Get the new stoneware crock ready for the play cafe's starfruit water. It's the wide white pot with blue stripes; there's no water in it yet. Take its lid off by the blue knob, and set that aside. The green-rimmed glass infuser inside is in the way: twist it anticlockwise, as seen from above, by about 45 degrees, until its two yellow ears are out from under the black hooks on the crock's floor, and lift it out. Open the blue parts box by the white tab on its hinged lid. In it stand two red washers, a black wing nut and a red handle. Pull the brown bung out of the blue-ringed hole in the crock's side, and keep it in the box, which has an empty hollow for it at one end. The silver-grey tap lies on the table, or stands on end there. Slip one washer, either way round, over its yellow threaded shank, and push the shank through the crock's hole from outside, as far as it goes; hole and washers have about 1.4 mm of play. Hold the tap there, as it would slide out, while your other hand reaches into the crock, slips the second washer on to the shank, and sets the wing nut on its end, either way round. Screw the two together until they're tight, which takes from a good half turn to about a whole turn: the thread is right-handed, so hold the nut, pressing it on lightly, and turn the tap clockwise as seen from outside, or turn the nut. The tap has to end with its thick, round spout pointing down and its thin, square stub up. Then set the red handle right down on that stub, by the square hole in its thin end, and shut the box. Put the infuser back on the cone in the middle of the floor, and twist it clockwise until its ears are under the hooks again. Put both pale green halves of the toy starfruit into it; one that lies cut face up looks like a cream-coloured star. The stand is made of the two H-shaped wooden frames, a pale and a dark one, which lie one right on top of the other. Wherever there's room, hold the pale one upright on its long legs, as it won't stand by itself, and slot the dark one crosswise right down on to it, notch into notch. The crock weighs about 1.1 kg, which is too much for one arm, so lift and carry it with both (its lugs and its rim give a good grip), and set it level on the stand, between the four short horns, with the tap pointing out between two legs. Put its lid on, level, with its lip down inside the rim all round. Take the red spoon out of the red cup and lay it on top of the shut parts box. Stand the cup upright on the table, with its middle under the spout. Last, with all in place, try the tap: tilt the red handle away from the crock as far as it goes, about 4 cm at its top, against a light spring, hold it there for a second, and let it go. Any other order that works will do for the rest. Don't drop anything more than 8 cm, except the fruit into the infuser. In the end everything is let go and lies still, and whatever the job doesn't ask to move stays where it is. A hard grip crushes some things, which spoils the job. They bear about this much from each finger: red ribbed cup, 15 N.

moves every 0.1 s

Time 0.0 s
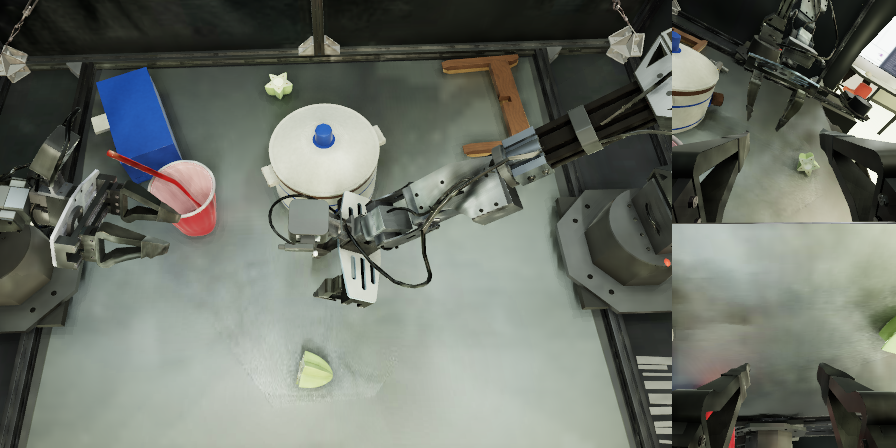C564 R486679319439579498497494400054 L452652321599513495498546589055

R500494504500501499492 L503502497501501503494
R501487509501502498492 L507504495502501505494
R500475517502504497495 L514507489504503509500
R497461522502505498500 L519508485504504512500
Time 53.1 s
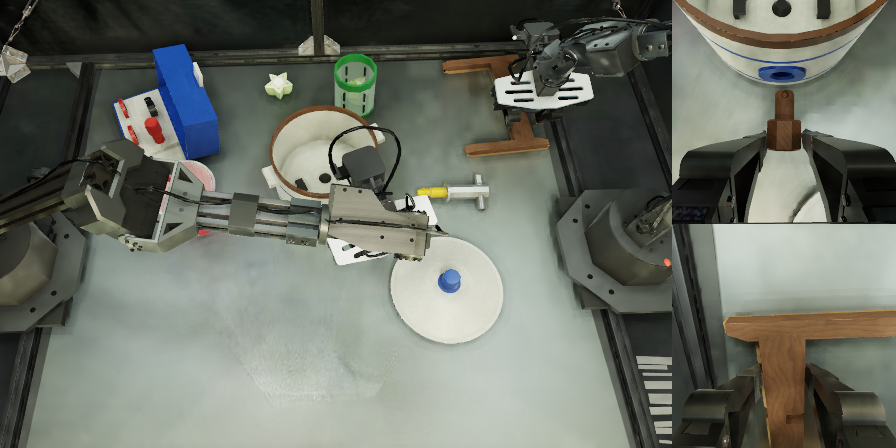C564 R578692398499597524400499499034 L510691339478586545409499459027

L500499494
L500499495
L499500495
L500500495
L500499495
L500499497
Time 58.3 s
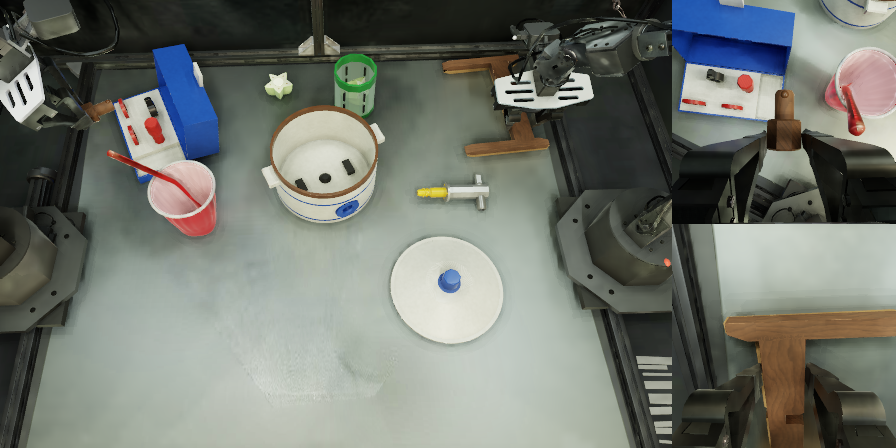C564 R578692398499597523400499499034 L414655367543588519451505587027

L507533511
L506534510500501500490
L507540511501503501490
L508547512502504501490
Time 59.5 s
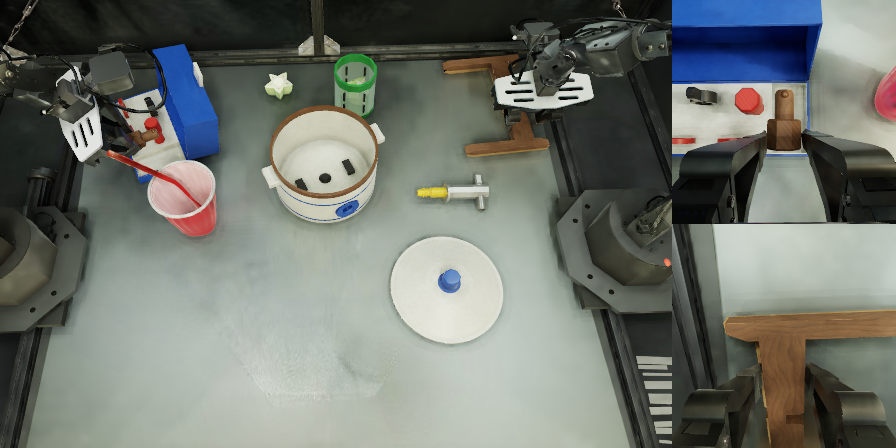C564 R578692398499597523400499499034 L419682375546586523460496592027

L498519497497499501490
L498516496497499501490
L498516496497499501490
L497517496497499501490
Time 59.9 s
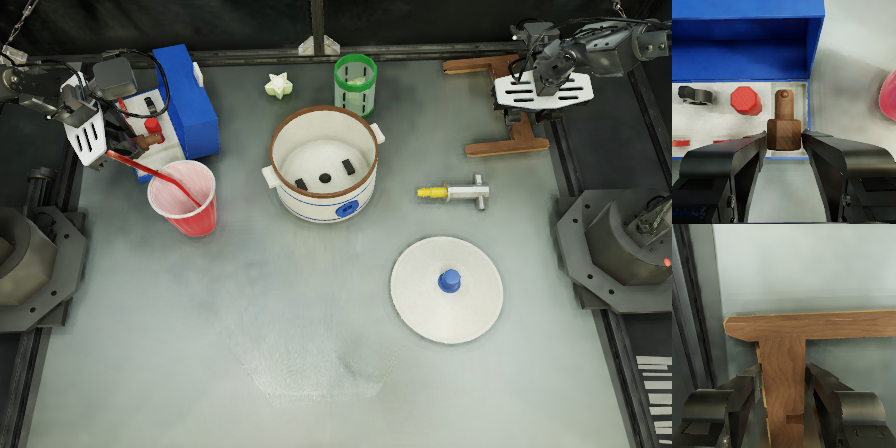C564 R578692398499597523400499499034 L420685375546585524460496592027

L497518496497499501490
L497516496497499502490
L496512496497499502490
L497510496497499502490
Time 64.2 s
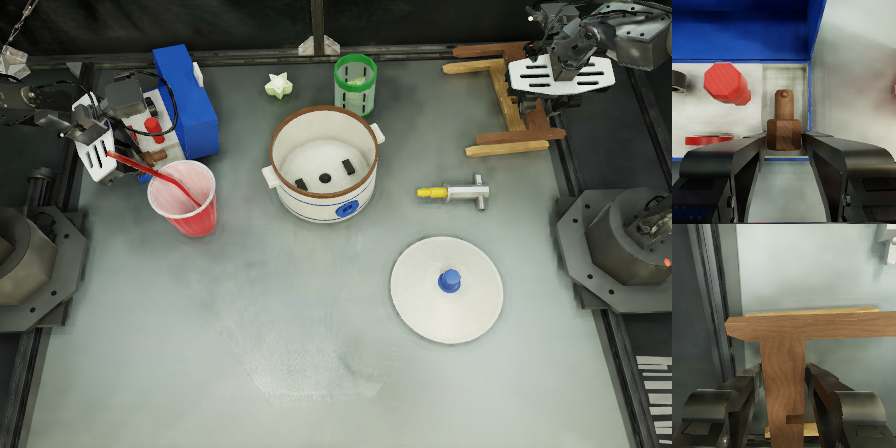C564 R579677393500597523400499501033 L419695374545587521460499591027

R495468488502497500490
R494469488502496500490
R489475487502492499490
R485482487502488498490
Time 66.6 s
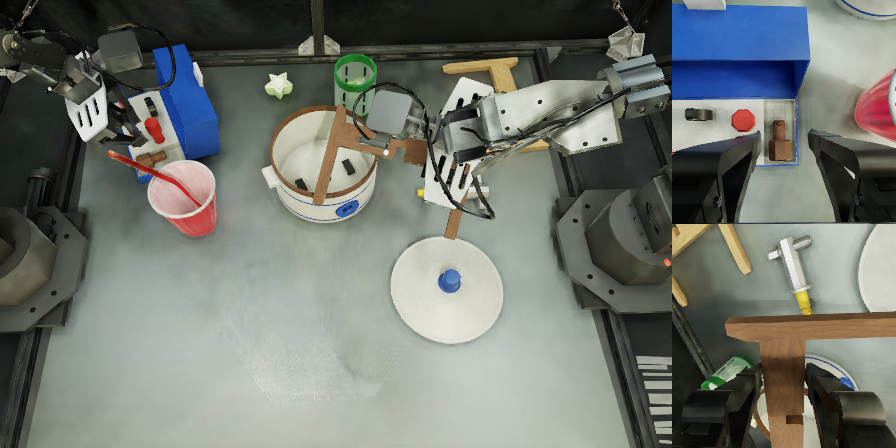C564 R528656354490588547466542416033 L425675375547587514462506592036

R472498482508486497490 L533476495493505499500
R470499479509486497490 L534477492492505499500
R469500478509486497490 L534478489491505499500
R470500478509486497490 L534479487491505499500
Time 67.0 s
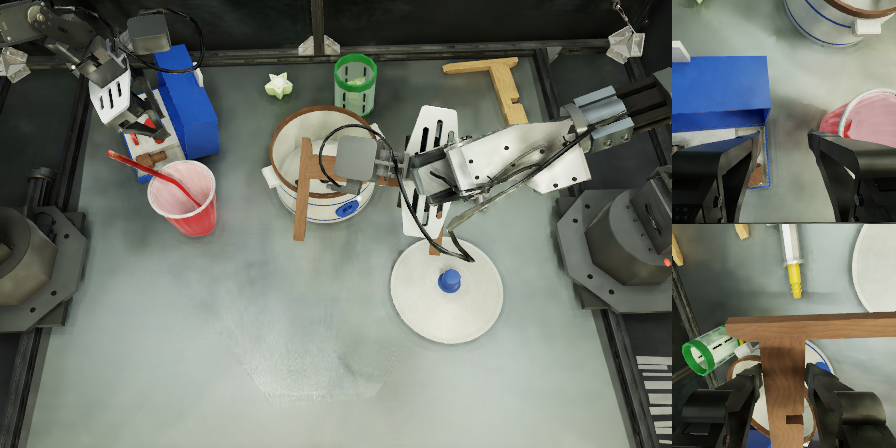C564 R518658346486583553482551416033 L437668371548588501468516593036

R468500478509486498490 L532483481490506500500
R466500477510486499490 L531486476490506500500
R465500476510487499490 L530488473490506500500
R465500475510488500490 L528490470490506501500
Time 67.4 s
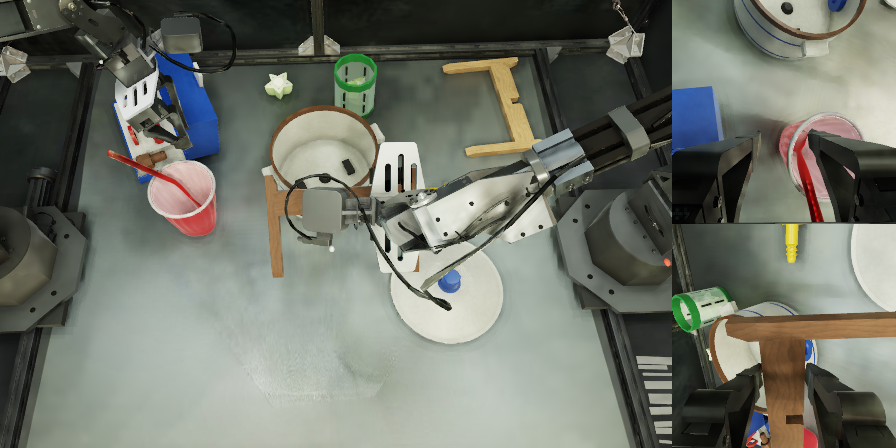C564 R507660338480578559496560420033 L447664362547587486475529592036

R464499475510488500490 L527493469489506501500
R463498475510487501490 L526494467489506501500
R474496482507491501490 L518494478493504501500
R476495482506492502490 L518494477493504501500
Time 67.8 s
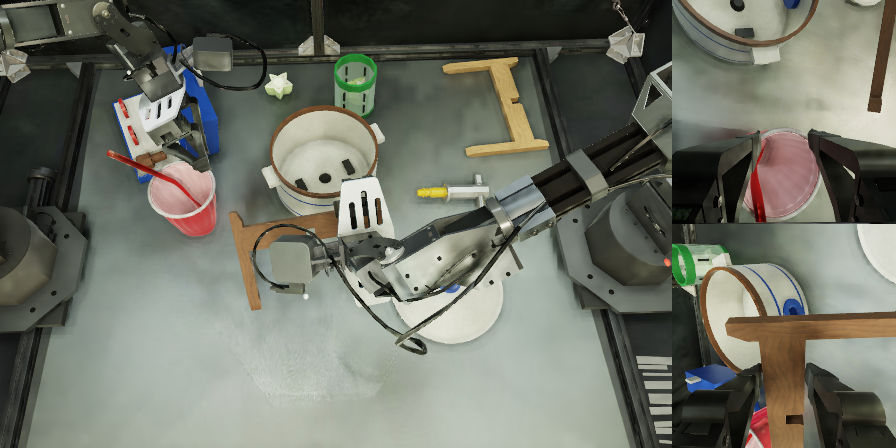C564 R497662331473573564506567426033 L454663352544586472480539590036

R472494481507492503490 L521493474492504502500
R468495478508491503490 L524493466490506503500
R478494482506493503490 L517493476494505501500
R484493486504495503490 L512491476493505502500
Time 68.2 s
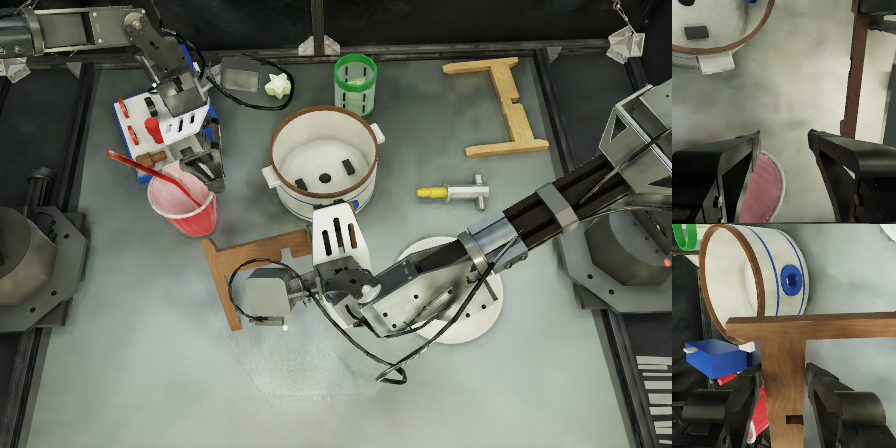C564 R488664325468568566511572432033 L460662342539584461484548586036

R485491488504495503490 L511489471491505504500
R485491489504496503490 L510488468490506504500
R490491490502496503490 L505488469491506504500
R496491493501498502490 L501487477492505503500
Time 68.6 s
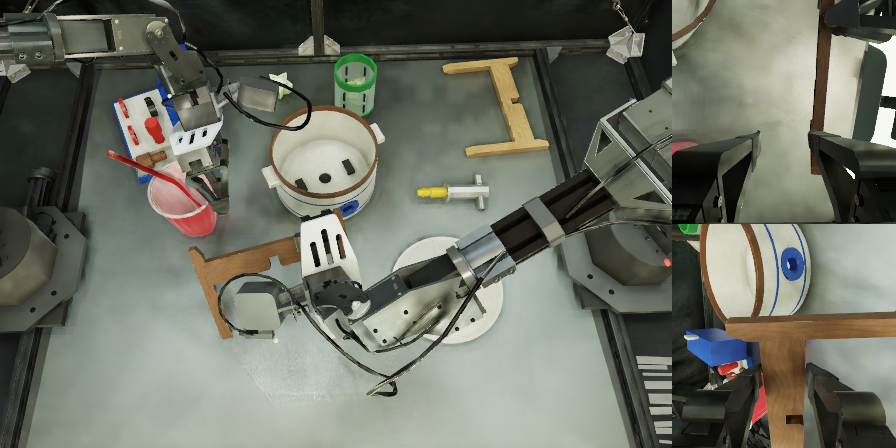C564 R485664323465566567513574434033 L462660331531580449486557581036

R497490495501498502490 L500488481494504502500
R498490495501498502490 L499489484495503502500
R498490495501499503490 L500490487496502502500
R498490495500499503490 L501492492
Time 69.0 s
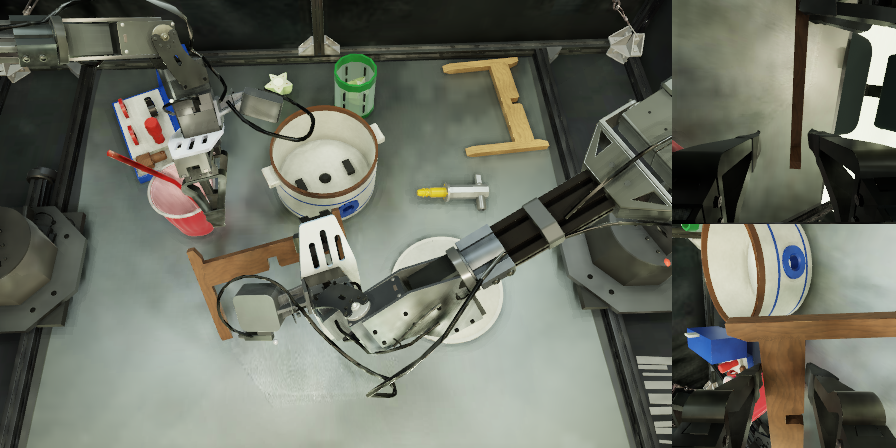C564 R485664323465565567513575435033 L461657326526578443486562578036

R499492496 L501493493498501500500
R500493497 L500492493498502500500
R500494499 L500492492
R500494500 L500492492498502500500
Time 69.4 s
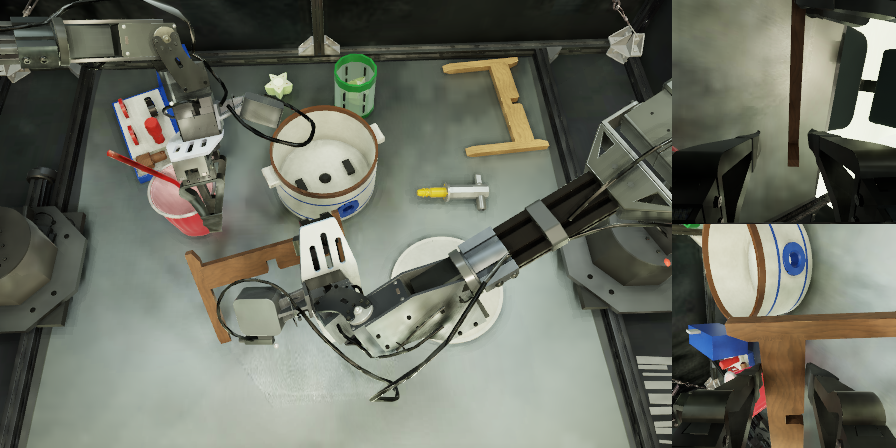C564 R484663322464565567513575435033 L460656323524577441486563576036

R500496501 L500492492497501500500
R500498501 L501493495
L502494497
L502495499
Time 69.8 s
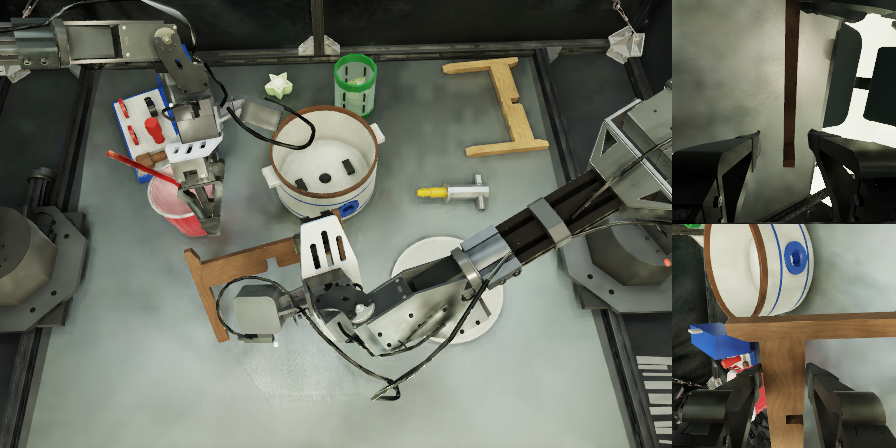C564 R484662322463565567512575435033 L460655322523576439486565575036

L502495499
L502496500
L502496500
L502496499
L501497500
hold
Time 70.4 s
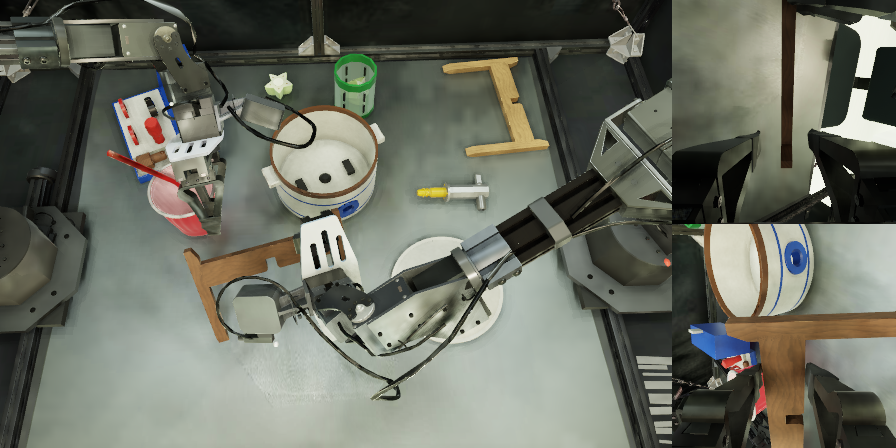C564 R484662322463565567512575434033 L460655321524575439487565575036

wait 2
L501502497
L502505495
L503511490
L503517486499500500500
L502521485
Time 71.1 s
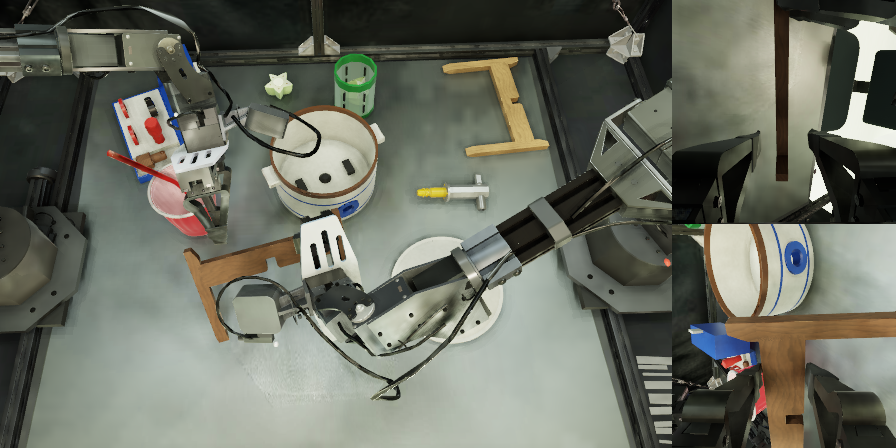C564 R484662322463565567512575434033 L463657318525575439488565575036

L502521485
L500519488
L500517490
L498515492
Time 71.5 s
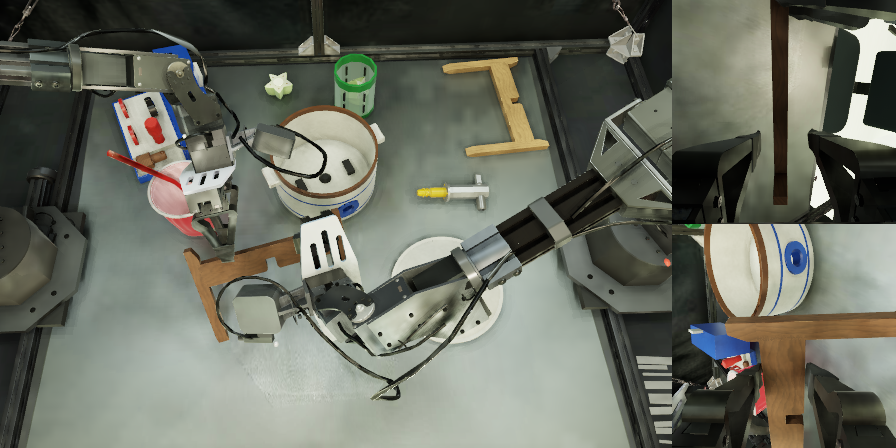C564 R484662322463565567512575434033 L464661314526575439488566575036

L498514493
L498514493
L497512494
L498512495
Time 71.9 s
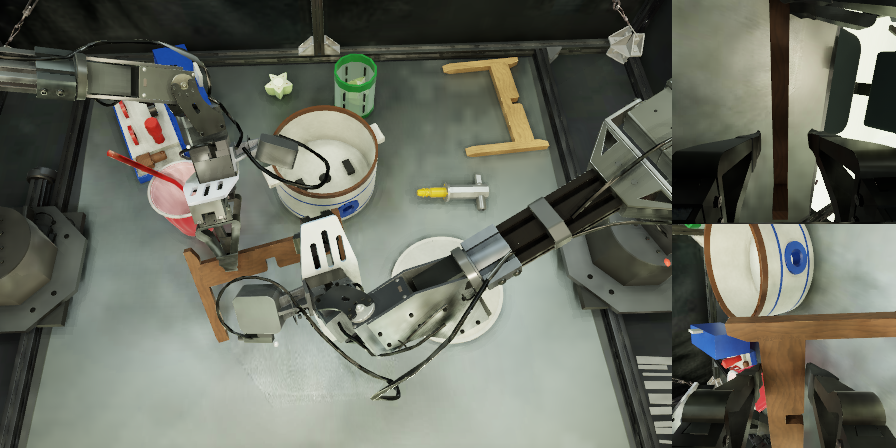C564 R484662322463565567512575434033 L465663313526575439487566574036

L497512494
L497511496
L496508497
L496507499
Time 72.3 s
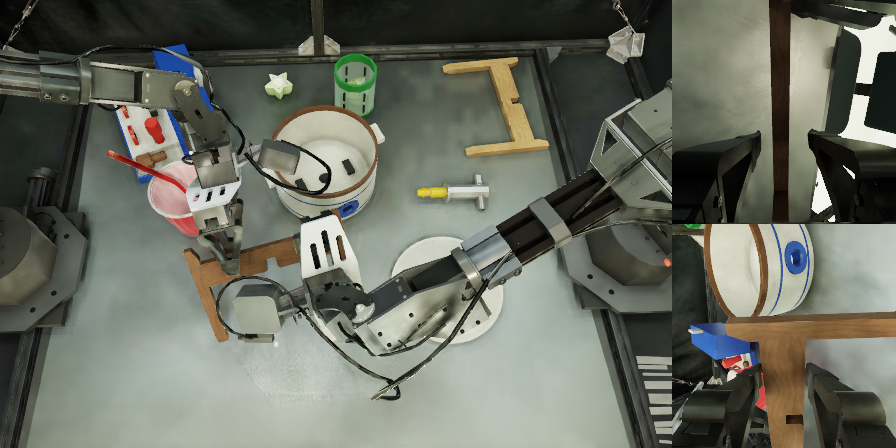C564 R484662322463565567512575434033 L465664312526575439487566574036

L496507499
L495506498
L496507499
L497505499
L498503500
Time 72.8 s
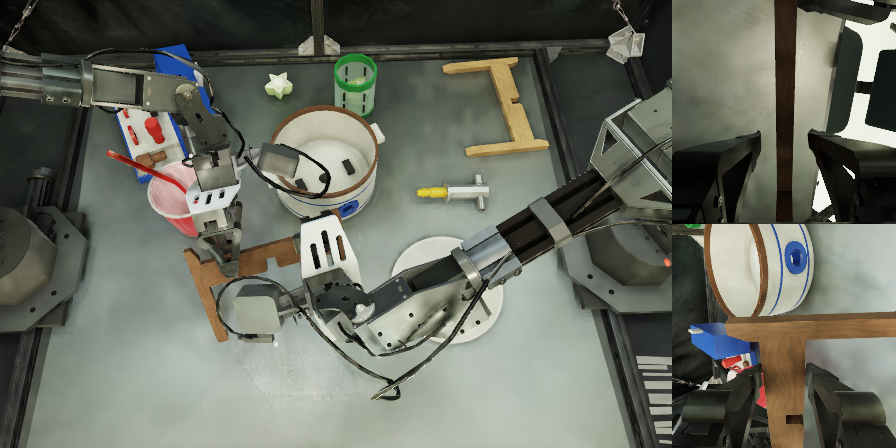C564 R484662322463565567512575434033 L465666311525575438487566574036

L498502500
hold
hold
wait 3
L500499500500500499463
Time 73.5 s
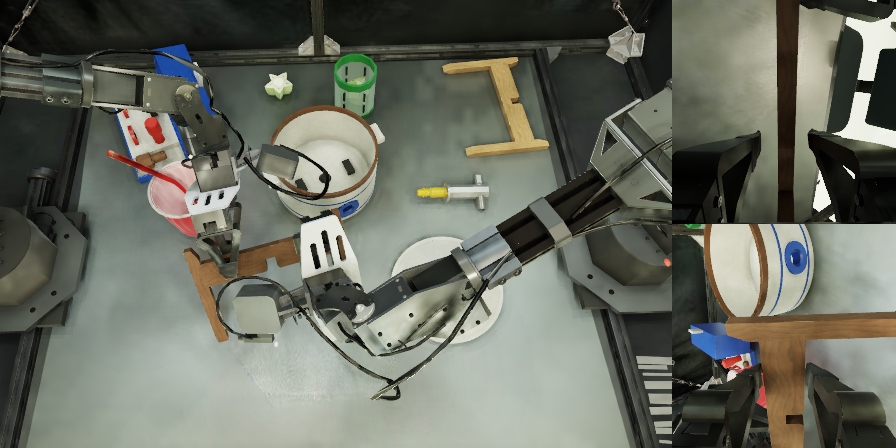C564 R484662322463565567512575434033 L464666311524575438487566574029

L501499500500500499463
L501499500500500500478
L500499500500500500489
L501499500500500500489
L501500500500499500489
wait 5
R500499499500500500516
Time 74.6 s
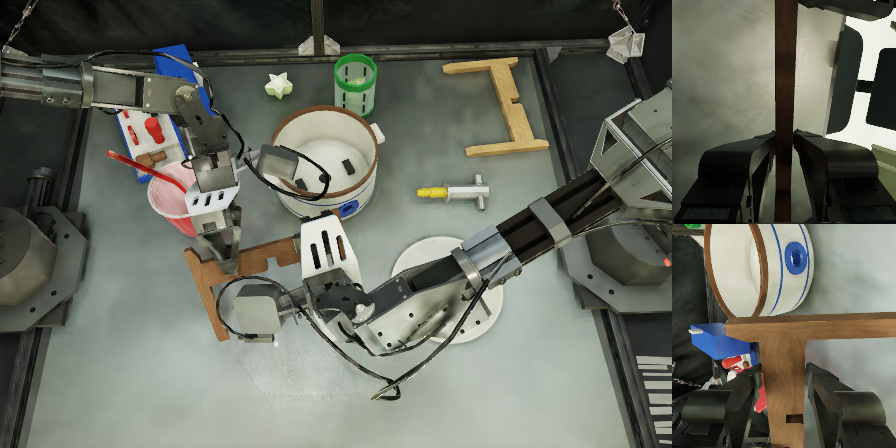C564 R484662322463565567512575435034 L464666311524575438488566575012

R500500500501500500516
R500500500500500500514
hold
hold
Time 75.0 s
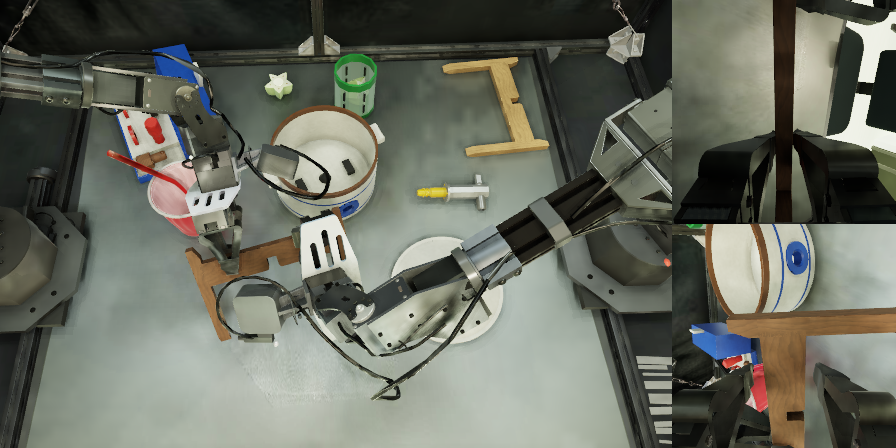C564 R484661322463565567512575435048 L465666311525575439487565575012

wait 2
R502496496
R504493492
R507486485
R509482478
R511482478501497499500 L499499500500501499490
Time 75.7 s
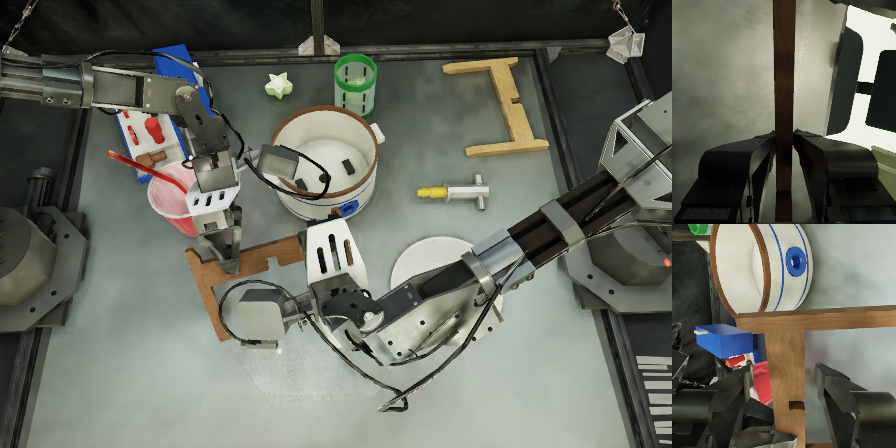C564 R487657318464565567511575434048 L464666311525575438487566574012

R512485481501496497500 L499498501501502499490
R516490489501494493500 L498496501503506497490
R519495495501492490500 L497495502505509495490
R525501501502489485500 L497491504508514492490
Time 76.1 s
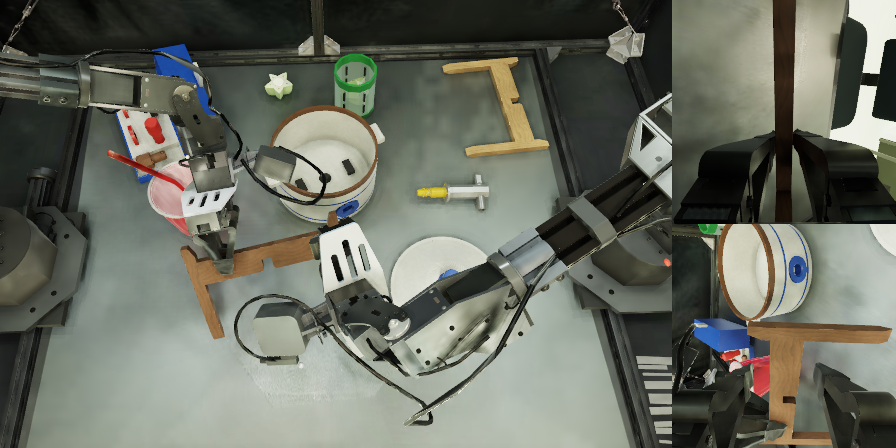C564 R492653315464567565522574436048 L462666312522576439494563577012

R529505503502487482500 L498488505510517491490
R531506504501485482500 L497487505511519491490
R532507505500485482500 L497487505511519490490
R532508508501485482500 L497487505511519490490
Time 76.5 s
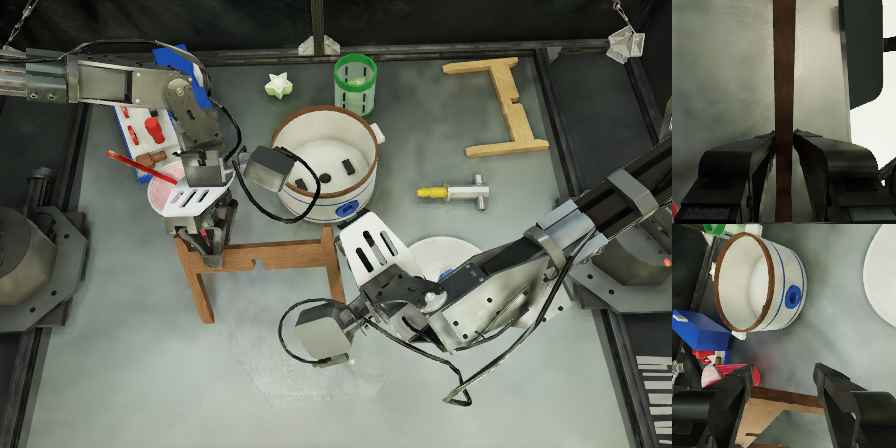C564 R503654316467573560547568443048 L459663314516582445518553583012

R532509511501485481500 L497486505511519491490
R533510517501486480500 L497486505512520491490
R533511521501487480500 L497486505512520491490
R534511525500488480500 L496487505511520492490
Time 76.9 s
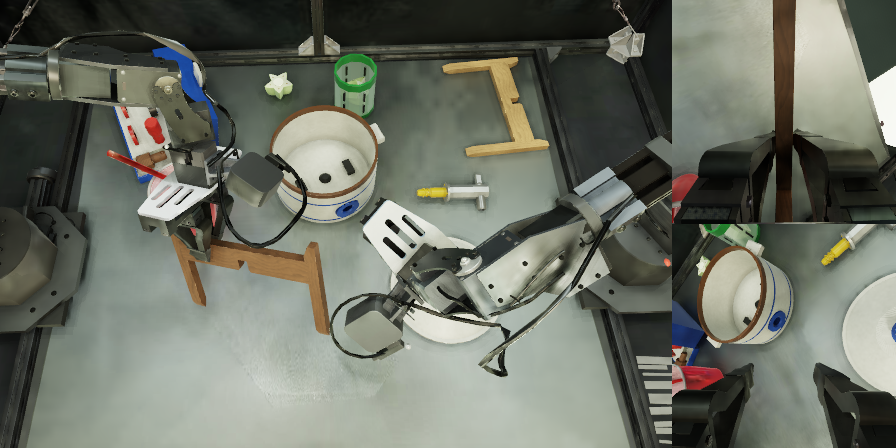C564 R514656321473579555570555454048 L457660316511587453542539582012

R535511527499489479500 L496486505511519492490
R536511528498489480500 L496486505511519493490
R536512528498488480500 L497486505511519493490
R526511519498492486500 L500490504508513495490
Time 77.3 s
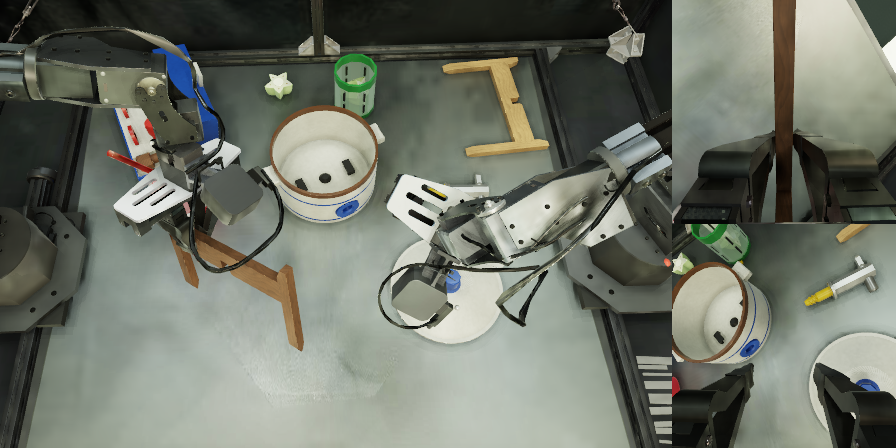C564 R526657330482584551585539465048 L454657318507592462562526574012

R526511518498493486500 L500490504508512496490
R531512521497491484500 L499490505509514495490
R527511519497493486500 L500490503507512496490
R529512521496493487500 L500490503507512496490
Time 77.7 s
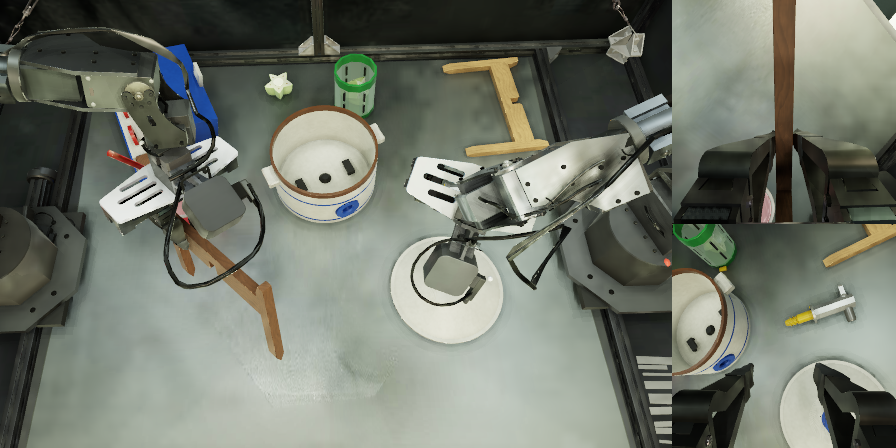C564 R535657336489588546592526472048 L452655319504595469573518565012

R532513523494492485500 L499490504508513496490
R532513523494493486500 L499490504508513496490
R532513523494494487500 L499490504508513496490
R534513523493493488500 L500490504508513496490
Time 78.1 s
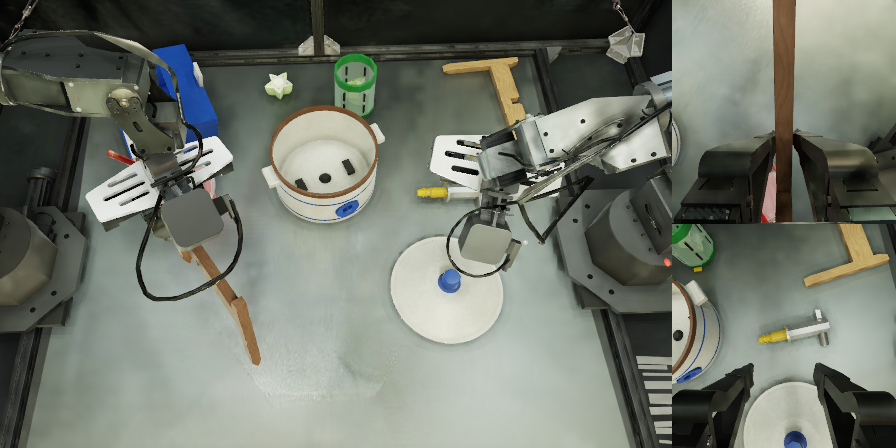C564 R545658344495592539597513480048 L450653321503597477584511554012

R537513524492494487500 L499489504508513497490
R537513525491496489500 L499490504508513497490
R537514524490497490500 L499490504508512497490
R537514524490498491500 L499489504508512497490
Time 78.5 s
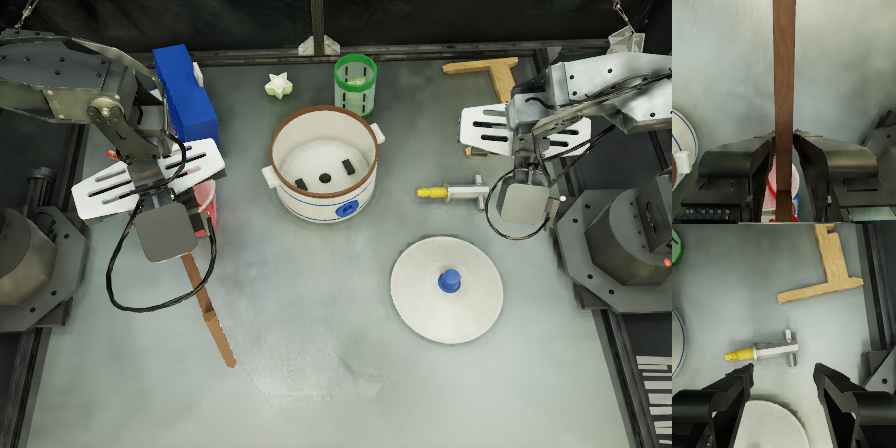C564 R557659353501595530599504485048 L448650323501599486591505540012

R527513515493499492500 L501492503505509498490
R527513515492500493500 L501493503505508498490
R530513517490500493500 L500492504506509498490
R536514523489502494500 L500491504507510498490
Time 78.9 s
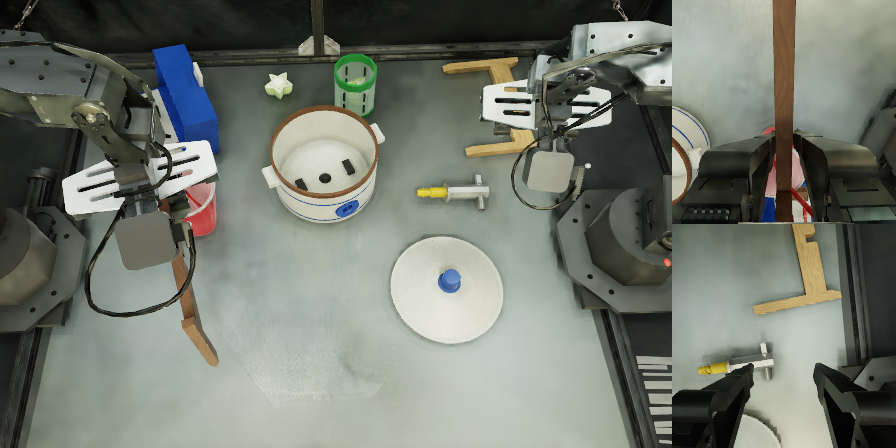C564 R566659361504597522599499485048 L447648324501600492595502530012

R527513515492502495500 L501493502505507499490
R526514514491503496500 L502494502504505499490
R528514516490502496500 L502495502503505498490
R535515522488504497500 L503495502503505498490
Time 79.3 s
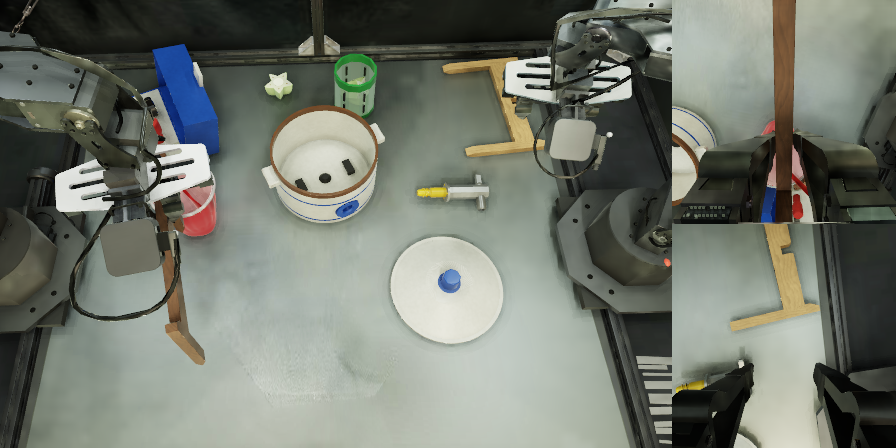C564 R575660368506599515598497482048 L446647325500600496597501523012

R524514513491503497500 L503495502502503498490
R519521513491501498500 L503497501
R516528517489497499500 L504497501
R517529518489499499500 L504498500
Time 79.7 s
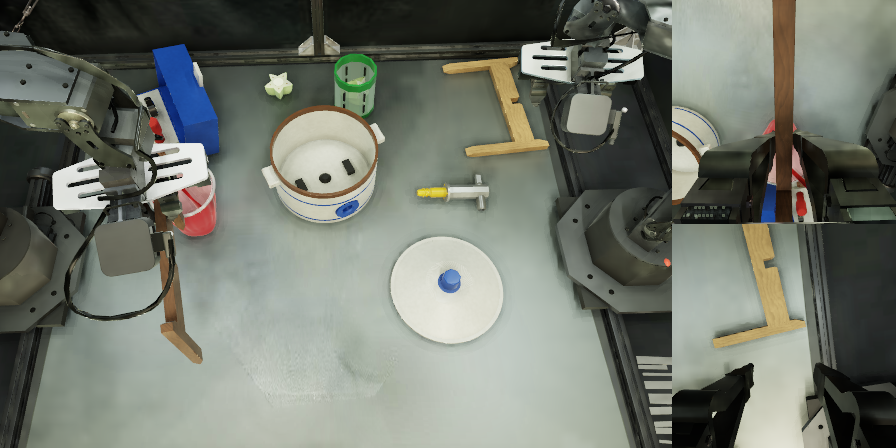C564 R582663376504600509598497482048 L446646325501600496598500521012

R510535517490497499500 L503498500
R501540516491492500500 L503499500
R498545516492491501500 L502500500
R499543514493492501500
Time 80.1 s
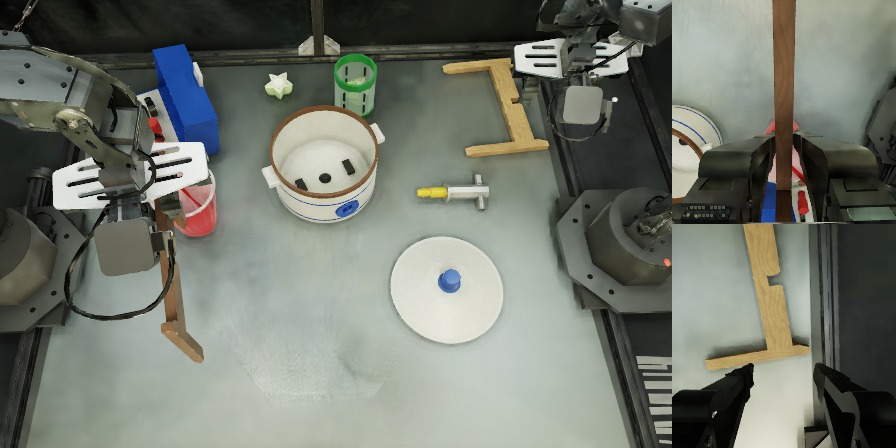C564 R582673384501600505600499490048 L447646325502600497598499521012

R499539510493493501500
R500534506494493500500
R501530502494494500500
R501527500494496499500
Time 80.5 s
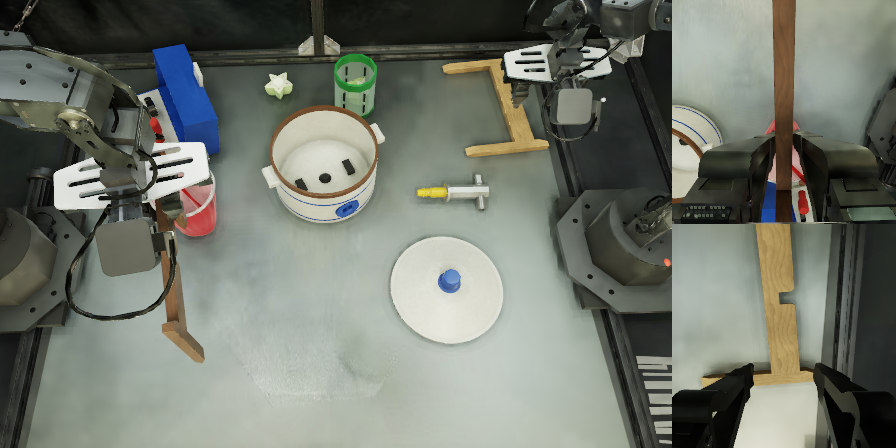C564 R581680389499600503600501498048 L447646325502600497598499521012

R502522497494497499500
R502520496495497499500
R503519496495497499500
R503519496495498499500
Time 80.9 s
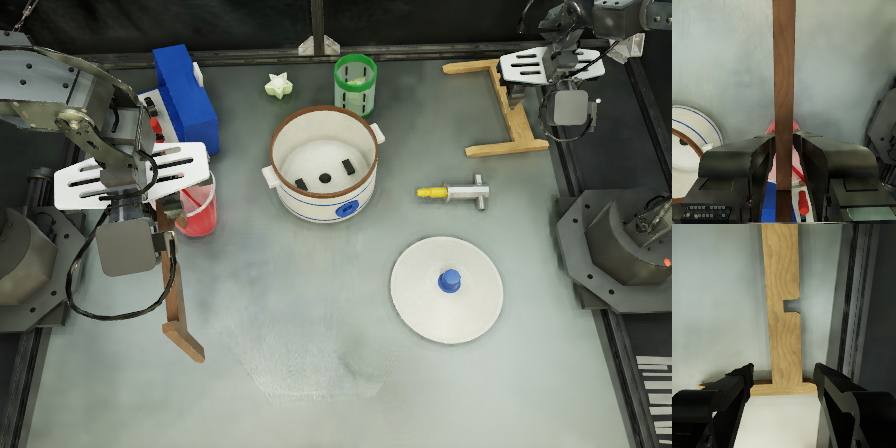C564 R580683390498600503600502501048 L447646325502600497598499521012

R503519496495498499500
R503519496495497499500
R503518495495497499500
R504516493494499499500
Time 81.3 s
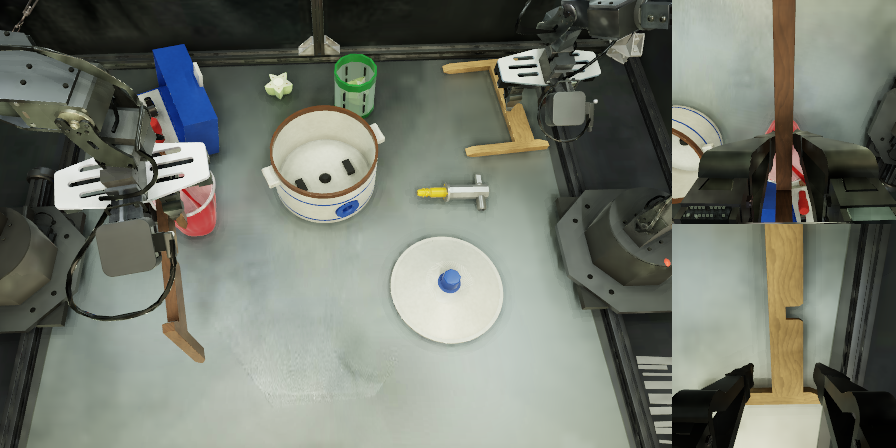C564 R580685392497600503600503503048 L447646325502600497598499521012

R504514492494499498500
R504513492495499498500
R503512492495499498500
R503511492495499498500
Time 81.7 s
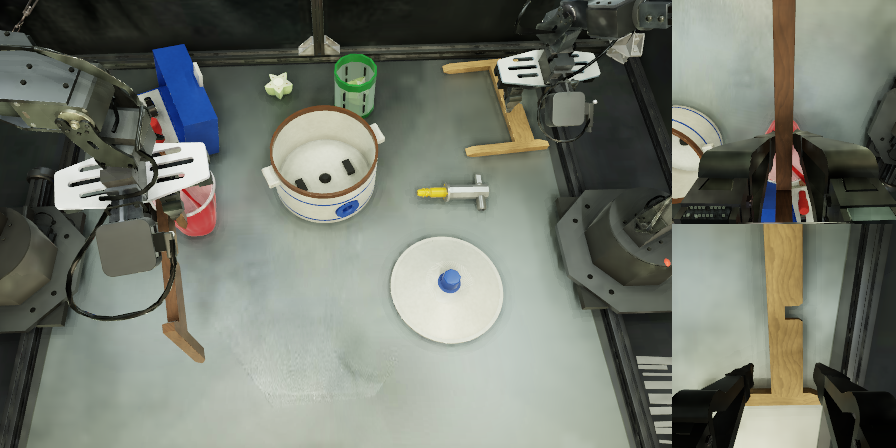C564 R580686391498600502600502503048 L447646325502600497598499521012

R503511492496499499500
R503508493497499499500
R502506495
R501503497
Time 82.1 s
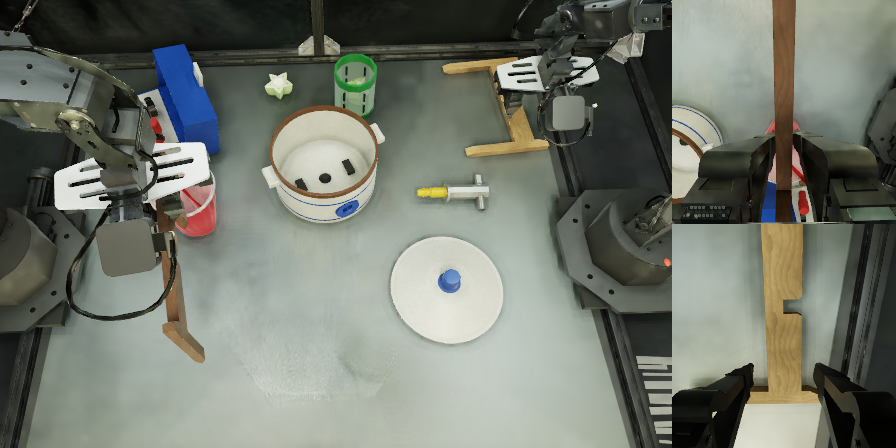C564 R581688390499600499600501504048 L447646325502600497598499521012

R501502498
hold
hold
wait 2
R500503500
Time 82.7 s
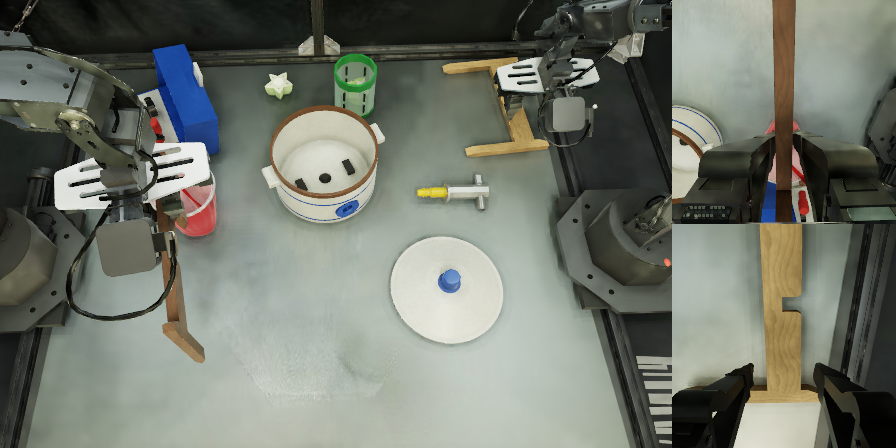C564 R581688390499600498600501504048 L447646325502600497598499521012

R500506500
R500510499
R500511499499500500500
R500510499
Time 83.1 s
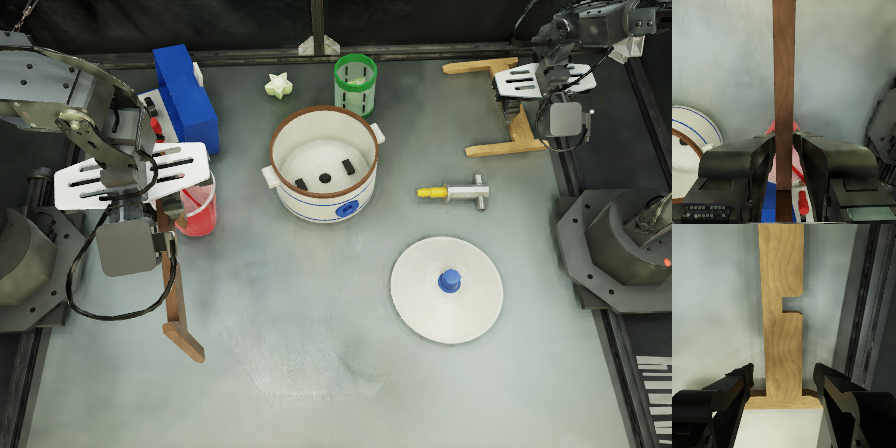C564 R581692389499600498600501504048 L447646325502600497598499521012

R500509500
R500508500
R500508500
R500507500
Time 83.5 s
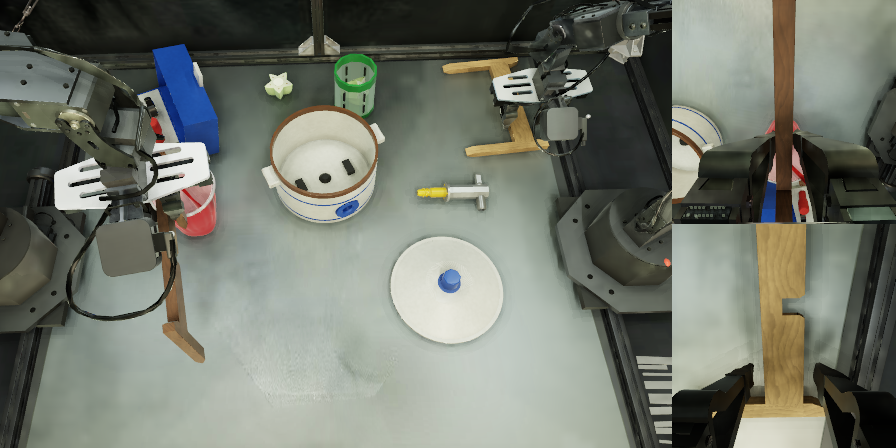C564 R581694389499600497600501504048 L447646325502600497598499521012

R500507500
R500506500
R500504500
hold
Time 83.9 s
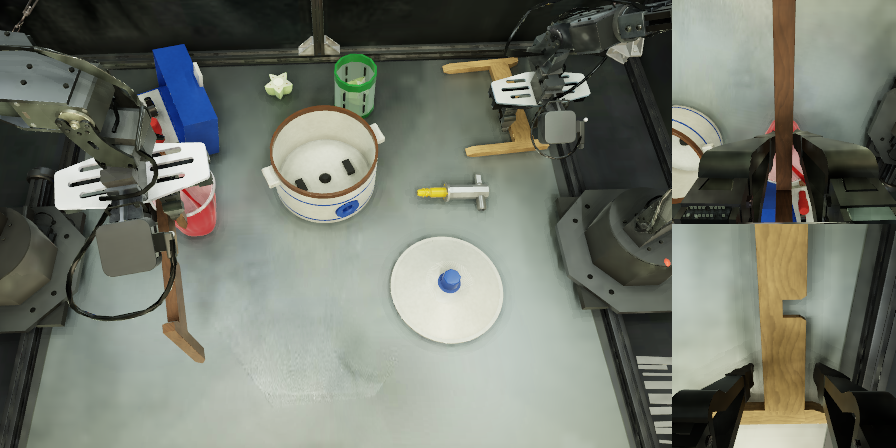C564 R581696389499600497600501504048 L447646325502600497598499521012

hold
hold
hold
R500500500500500500460
R500500500500500500460
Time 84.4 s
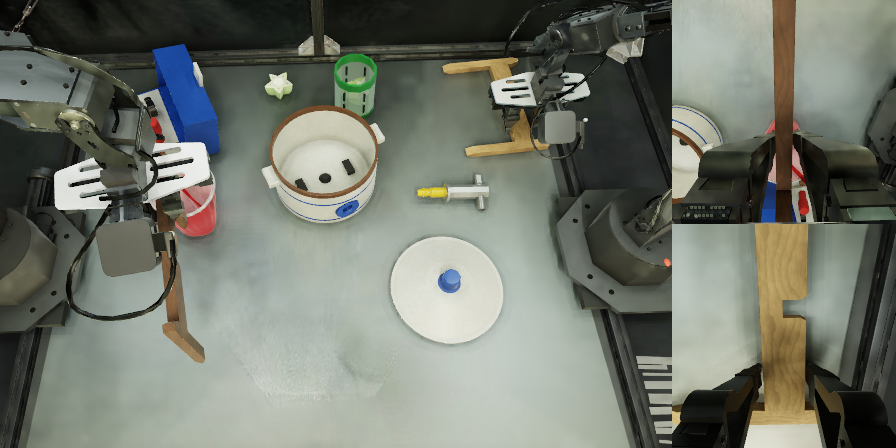C564 R581696389499600497600501504034 L447646325502600497598499521012

R500500500500500500466
R500500500500500500467
R500500500500500500467
R500500500500500500467
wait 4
R500495499
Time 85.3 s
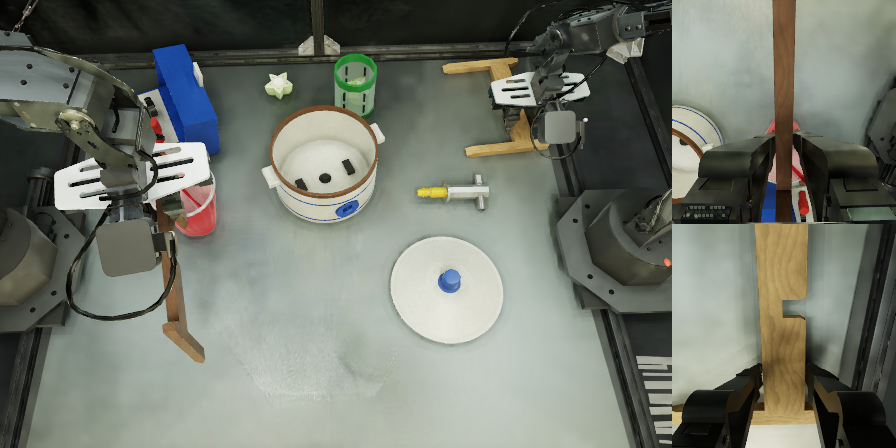C564 R581696389499600497600501504034 L447646325502600497598499521012

R499490498
R497477493
R493465491
R492471494
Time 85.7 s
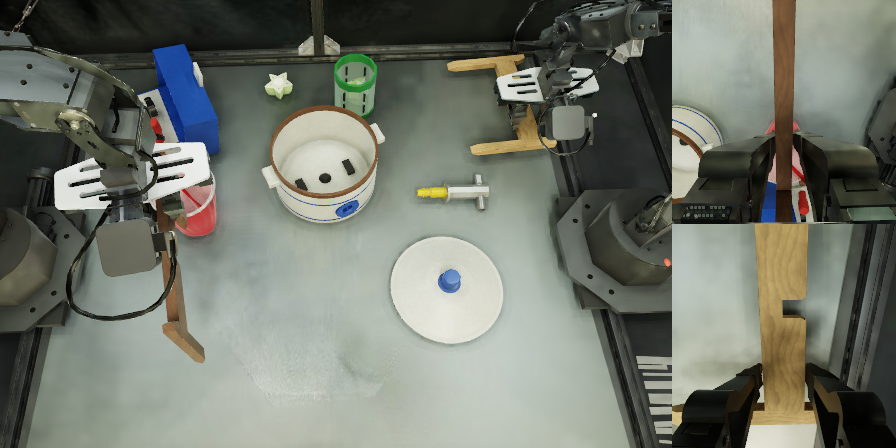C564 R581690386500600496600500504034 L447646325502600497598499521012

R490469495
R489463494
R488463494
R488464493
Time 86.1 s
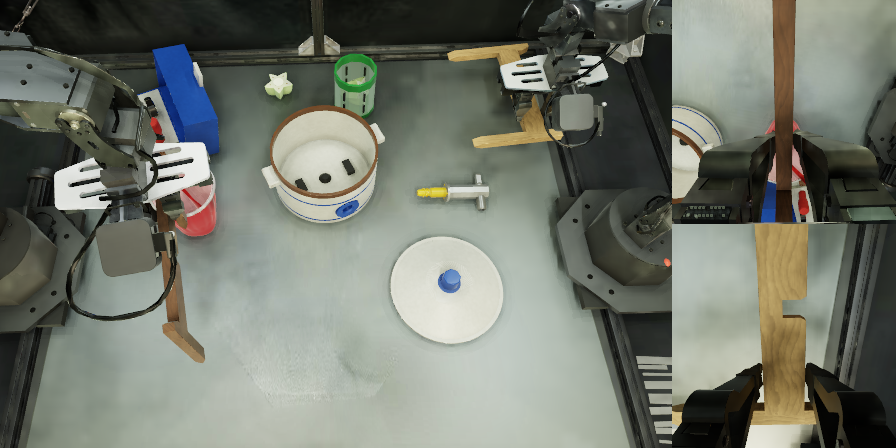C564 R580680383500600496600500504034 L447646325502600497598499521012

R487465493502498501490
R485470492502494499490
R483475492503490498490
R481479491504485495490
